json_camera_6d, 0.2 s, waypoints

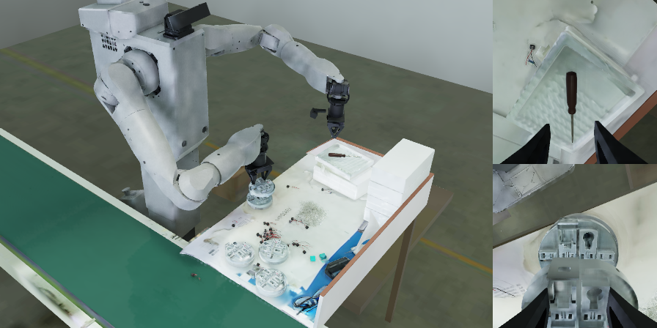R 48 66 2103, 0 82 57, 88 -27 39, 46. L 361 -126 2162, 0 82 57, 13 -57 81, 37. Camera 1348, 0 -83 -56
{"right": {"position": [0.048, 0.066, 2.103], "rotation": [-0.475, -0.503, 0.722, 0.880, -0.274, 0.388], "gripper": 0.046}, "left": {"position": [0.361, -0.126, 2.162], "rotation": [-0.991, -0.077, 0.109, 0.134, -0.567, 0.813], "gripper": 0.037}}

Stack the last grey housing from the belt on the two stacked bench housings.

{"right": {"position": [0.040, 0.069, 2.119], "rotation": [-0.476, -0.503, 0.721, 0.879, -0.276, 0.388], "gripper": 0.033}, "left": {"position": [0.361, -0.126, 2.162], "rotation": [-0.991, -0.078, 0.109, 0.134, -0.567, 0.813], "gripper": 0.038}}
